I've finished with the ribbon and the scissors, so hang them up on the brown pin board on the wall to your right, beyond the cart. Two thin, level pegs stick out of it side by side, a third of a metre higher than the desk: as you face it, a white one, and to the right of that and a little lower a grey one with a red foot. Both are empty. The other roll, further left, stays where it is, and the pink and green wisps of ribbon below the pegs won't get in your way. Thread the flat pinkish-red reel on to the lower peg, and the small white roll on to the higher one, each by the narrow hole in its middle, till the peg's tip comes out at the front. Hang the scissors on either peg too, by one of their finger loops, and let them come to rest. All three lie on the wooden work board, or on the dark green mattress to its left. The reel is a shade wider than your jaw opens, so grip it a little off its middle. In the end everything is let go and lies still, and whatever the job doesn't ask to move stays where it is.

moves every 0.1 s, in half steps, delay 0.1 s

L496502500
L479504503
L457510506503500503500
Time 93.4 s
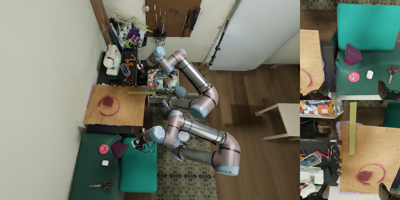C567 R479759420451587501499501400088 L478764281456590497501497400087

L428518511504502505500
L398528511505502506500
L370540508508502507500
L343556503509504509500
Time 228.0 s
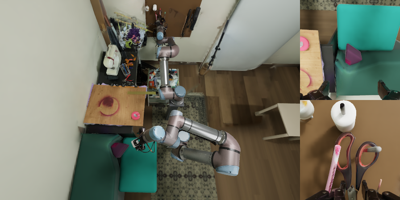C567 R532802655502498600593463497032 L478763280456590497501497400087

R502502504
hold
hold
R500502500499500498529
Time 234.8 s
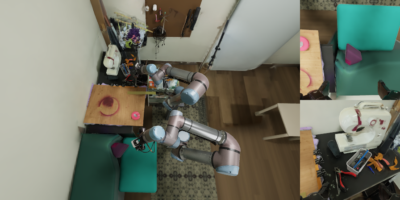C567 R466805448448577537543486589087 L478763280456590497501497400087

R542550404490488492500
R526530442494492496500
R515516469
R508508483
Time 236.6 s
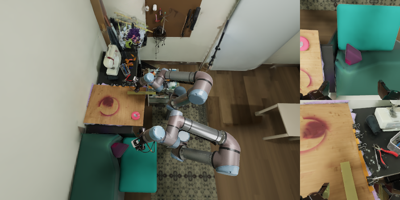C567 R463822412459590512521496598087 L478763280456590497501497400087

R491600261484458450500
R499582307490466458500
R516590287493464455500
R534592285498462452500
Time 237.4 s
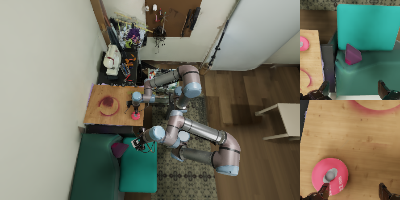C567 R467844361494600499489501599087 L478763280456590497501497400087

R524528441503488488500
R511514471501494493500
R504508485
R501504493
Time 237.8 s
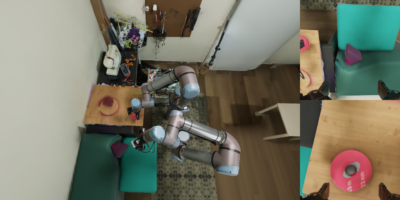C567 R470847354500600500484500599087 L478763280456590497501497400087

R498502496
hold
hold
hold
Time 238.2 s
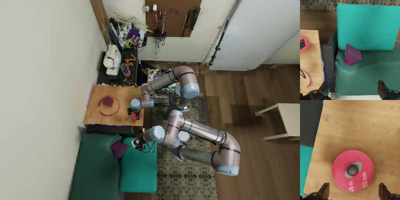C567 R470847354500600500484500599087 L478763280456590497501497400087

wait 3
R502510499
R502522499
R504534498
R505542498
R504546498
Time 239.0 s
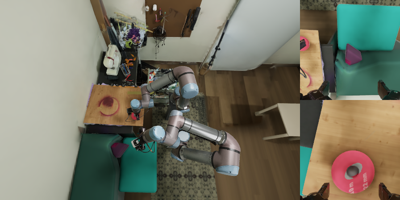C567 R470850354500600500484500599087 L478763280456590497501497400087

R504548498
R504550498
R502540499
R492534497
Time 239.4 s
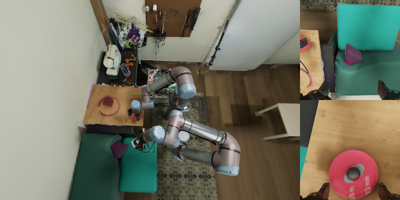C567 R470855354500600500484500599087 L478763280456590497501497400087

R480530496
R480522496
R483514497
R489508496
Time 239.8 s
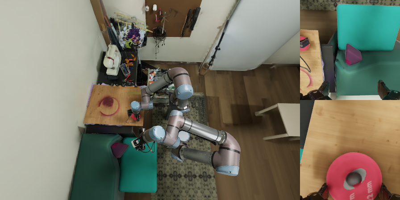C567 R468858353500600500484500599087 L478763280456590497501497400087

R495504498500500500460
R497502499500500500460
R500500500500500500460
hold
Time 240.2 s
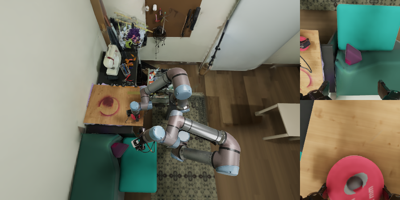C567 R467859353500600500484500599086 L478763280456590497501497400087

R504500500500500500460
R504500500500500500460
R504500500500500500460
R504500500
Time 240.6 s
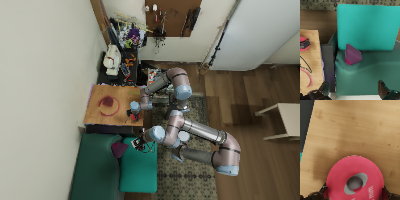C567 R467859353500600500484500599086 L478763280456590497501497400087

R504500500
R504500500
R504498500
R504466505502502499490
R503434512501502502490
R501406546502510510490
R498386578505518520490
R497380611506526528490
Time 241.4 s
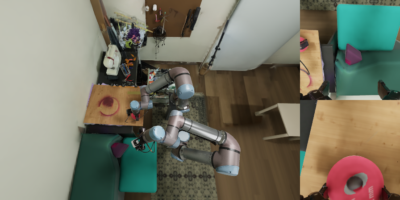C567 R467851356498600500487500599086 L478763280456590497501497400087

R501382633508532532490
R502384646509536535490
R502412616508528527490
R503414617506530528490
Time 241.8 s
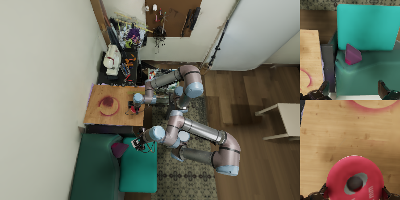C567 R467838371485599504500496600086 L478763280456590497501497400087

R502414622507530530490
R502404635508534532490
R501396647509536535490
R502418616506528528490
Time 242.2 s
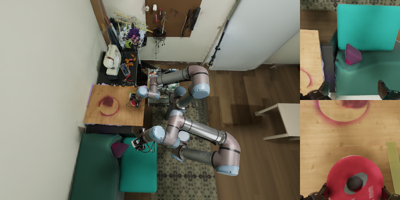C567 R467827386474596510513494599086 L478763280456590497501497400087

R502416620506528528490
R503414624507530530490
R502404635508532532490
R502396646509536535490
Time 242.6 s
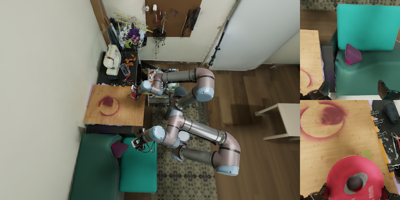C567 R467817401465592516526493596085 L478763280456590497501497400087

R503392652509538535490
R503416619506528528490
R503416619506528528490
R504414621507528530490
